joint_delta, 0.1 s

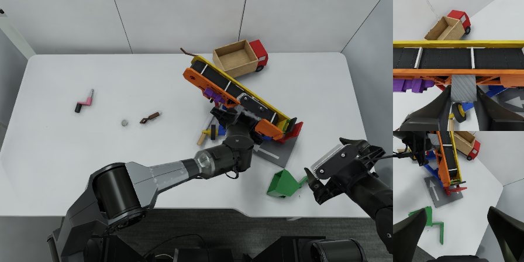R joints 6 36 -37 3 50 -44, 196 -276 260, 70 12 -70, 55 -71 44, 90. L joints -63 123 -94 57 49 -61, 356 -100 149, 74 -9 -66, -43 -83 -36, 30. Camera 2 -3 847, 40 2 -92, 1 -100 -2

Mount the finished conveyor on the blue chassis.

R500500500500500500501 L489518475495523497470
